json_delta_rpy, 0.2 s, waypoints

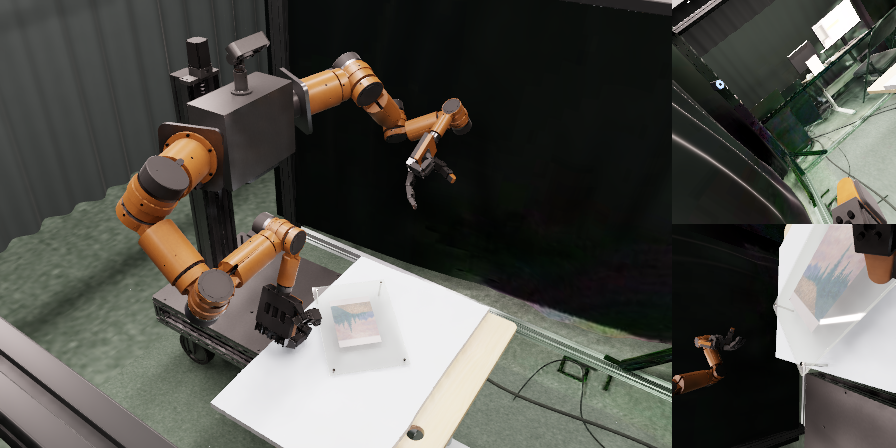R 392 -292 58, 26 85 -46, 63 21 75, 34, tips -96 -78 145, -93 -110 148, -69 -128 146, -37 -90 43, -19 -110 35. L 433 510 181, 93 1 -37, 1 -100 0, 151, tips -94 46 167, -183 208 115, -159 231 111, -37 91 43, -19 109 35. Camera 1210 -1358 1351, -46 68 -56, 83 56 0

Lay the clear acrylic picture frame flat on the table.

{"right": {"position": {"x": 0.0, "y": 0.0, "z": -6.0}, "rotation": {"roll": -0.1, "pitch": 0.0, "yaw": 0.0}, "grip": 0.22, "thumb": {"thumb_x": 0.3, "thumb_y": -0.2, "thumb_z": -0.2}, "index": {"index_x": -0.3, "index_y": -0.4, "index_z": 0.1}, "middle": {"middle_x": -0.7, "middle_y": -0.9, "middle_z": 0.2}, "ring": {"ring_x": -0.5, "ring_y": -0.3, "ring_z": -0.9}, "little": {"little_x": 0.0, "little_y": 0.0, "little_z": -0.1}}, "left": {"index": {"index_x": 0.3, "index_y": -0.3, "index_z": 0.4}, "middle": {"middle_x": 0.2, "middle_y": -0.2, "middle_z": 0.3}, "ring": {"ring_x": -0.4, "ring_y": 0.2, "ring_z": -0.8}, "little": {"little_x": -0.2, "little_y": 0.1, "little_z": -0.3}}}
